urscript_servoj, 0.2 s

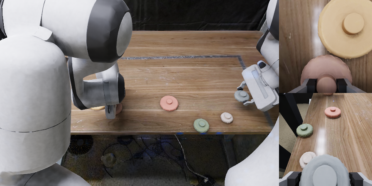R joints 7 23 -36 -134 52 120 -114, 411 -398 105, 0 57 -82, 100 0 0, 62. L joints -27 26 10 -146 -27 170 -36, 425 163 29, 0 0 -100, 100 -1 0, 26. Camera -98 54 781, 62 -1 -79, -2 -100 0
servoj([0.1232, 0.3936, -0.6243, -2.3419, 0.8990, 2.0863, -1.9840]) # right
rq_move(53) # right
servoj([-0.4671, 0.4481, 0.1767, -2.5415, -0.4676, 2.9639, -0.6284]) # left
rq_move(170) # left

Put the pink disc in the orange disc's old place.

rq_move(188) # right
servoj([-0.4740, 0.4380, 0.1839, -2.5477, -0.4632, 2.9589, -0.6327]) # left
rq_move(255) # left
